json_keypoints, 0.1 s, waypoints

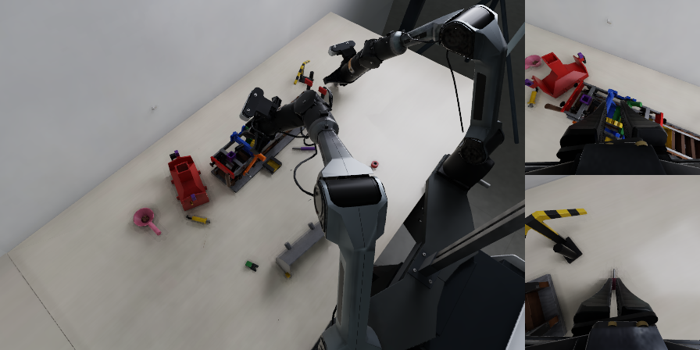R 458 -406 21, 44 -22 -87, -45 -89 0, 7. L 481 24 139, 70 17 -70, 35 -93 12, 23. Camera 103 413 797, 34 -40 -85, -76 -65 0
{"right": {"points": [404.8, -379.8, 124.9, 464.3, -394.0, 20.8, 451.9, -418.5, 20.7]}, "left": {"points": [397.6, 3.7, 222.7, 488.7, 3.9, 141.7, 473.9, 43.9, 136.5]}}

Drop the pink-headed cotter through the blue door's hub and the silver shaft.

{"right": {"points": [403.7, -378.1, 174.8, 461.5, -396.7, 70.8, 452.3, -414.4, 70.7]}, "left": {"points": [397.8, 2.8, 222.6, 488.9, 3.7, 141.6, 473.7, 44.1, 136.6]}}
